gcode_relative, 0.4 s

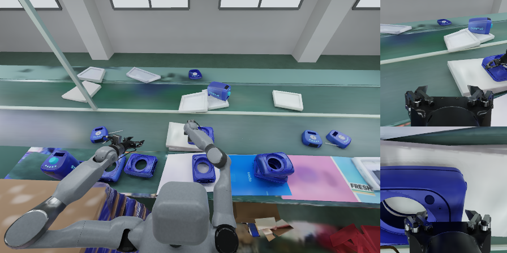R 789 -32 91, 50 0 -87, 0 100 0, 86. L 544 329 337, 79 -20 -57, -26 -97 -1, 88. Camera -64 -68 1191, 65 4 -76, 4 -100 -1

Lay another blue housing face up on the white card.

T1 G91 G1 X0.0 Y0.0 Z0.2 A0.1 B-0.1 C0.0 S35.7
